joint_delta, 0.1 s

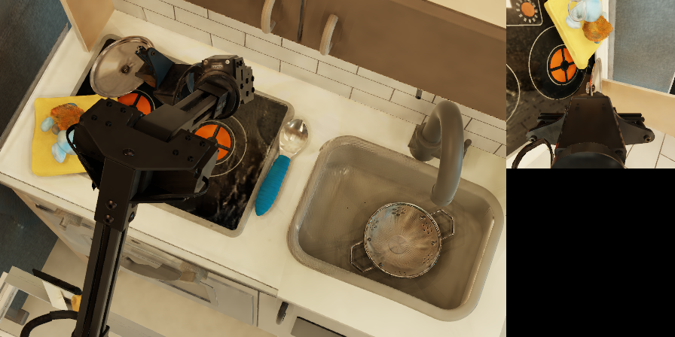R joints 0 37 14 68 58 134, 359 124 134, 6 78 -62, 4 62 78, 5. Camera 29 -161 989, 30 13 -95, 40 -91 0

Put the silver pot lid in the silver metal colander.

R497495502500504501495
